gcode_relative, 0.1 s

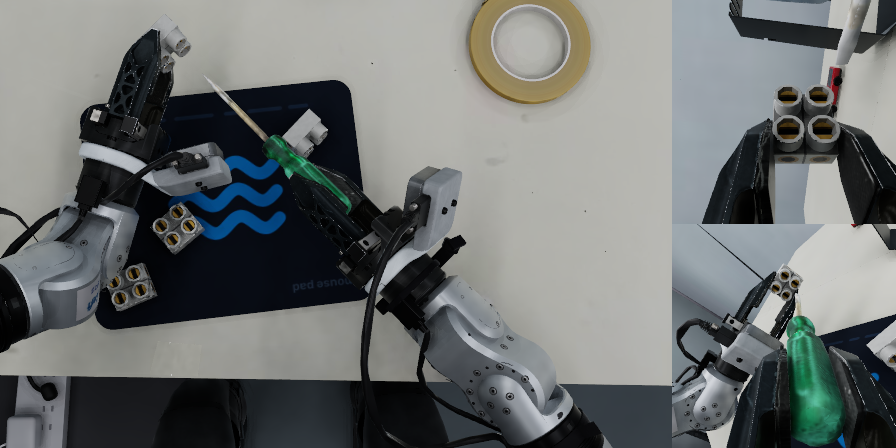R 266 -3 100, 73 68 -7, 42 -52 -75, 23. L 377 124 99, 95 -31 4, 2 -9 -100, 32. Camera 143 4 728, 14 -4 -99, -1 -100 4

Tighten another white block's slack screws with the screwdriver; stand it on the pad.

T1 G91 G1 X1.0 Y-2.7 Z0.0 A-0.9 B-0.7 C0.1 S0.0
T2 G91 G1 X-0.4 Y-0.5 Z-0.1 A-0.3 B0.0 C-0.4 S0.0
